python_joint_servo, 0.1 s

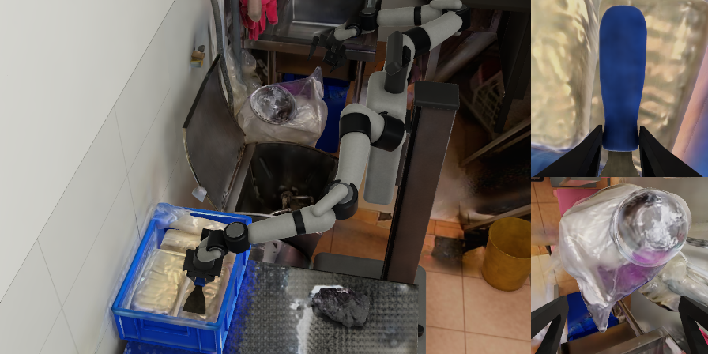R joints -100 127 -99 -132 -8 -4 -54, 280 -377 297, 42 1 -91, 91 1 42, 89. L joints -25 72 -15 -74 -11 -17 -72, 501 536 152, 19 -7 -98, -98 -9 -18, 30. Torso joints 600. Base. Camera 117 1633 1627, 13 -72 -69, -98 -18 0
right.servo_j([-1.740, 2.219, -1.728, -2.298, -0.137, -0.071, -0.934])
right.gripper.move(0.089)
left.servo_j([-0.444, 1.265, -0.253, -1.287, -0.183, -0.294, -1.249])
left.gripper.move(0.030)
torso.move(0.600)
base.move(0.000, 0.000, 0.000)

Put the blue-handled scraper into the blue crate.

left.servo_j([-0.425, 1.231, -0.252, -1.262, -0.214, -0.305, -1.230])
left.gripper.move(0.000)
